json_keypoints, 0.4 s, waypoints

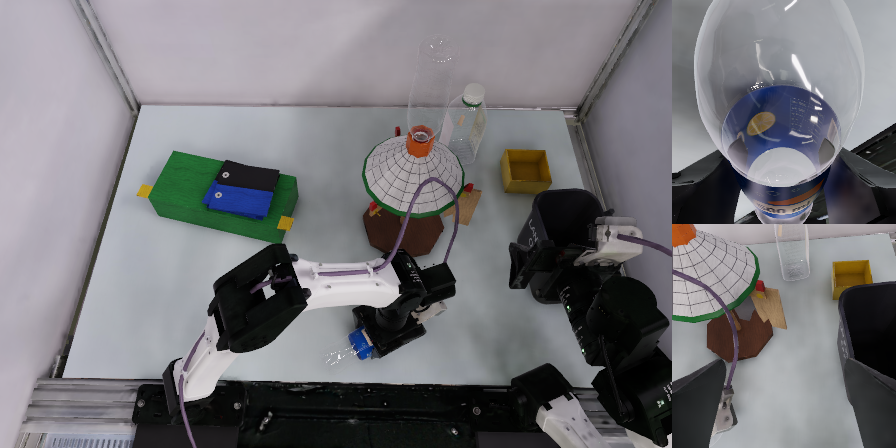R 183 -276 309, 98 8 -18, 6 -99 -12, 91. L 131 -30 21, 0 0 -100, -88 -48 0, 49. Camera -180 27 983, 51 2 -86, 2 -100 -1
{"right": {"points": [65.5, -285.4, 331.3, 180.0, -221.0, 315.8, 186.2, -331.3, 302.8]}, "left": {"points": [130.3, -30.3, 140.6, 100.3, -46.1, 20.5, 160.8, -13.4, 20.8]}}

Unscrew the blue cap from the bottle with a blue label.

{"right": {"points": [65.5, -285.4, 331.4, 180.0, -221.0, 315.9, 186.2, -331.3, 302.9]}, "left": {"points": [129.3, -28.6, 150.9, 118.8, -33.8, 30.8, 140.8, -21.8, 31.0]}}
